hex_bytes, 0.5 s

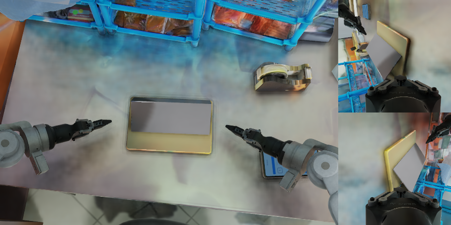R 172 1060 274, -75 45 49, -44 -89 14, 0. L -176 1064 291, 81 47 36, -48 87 -7, 0. Camera 1119, 0 96 29, 100 0 0

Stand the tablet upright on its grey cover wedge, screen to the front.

87B7A49167F680280CFFF88D81894D80180C800FFF
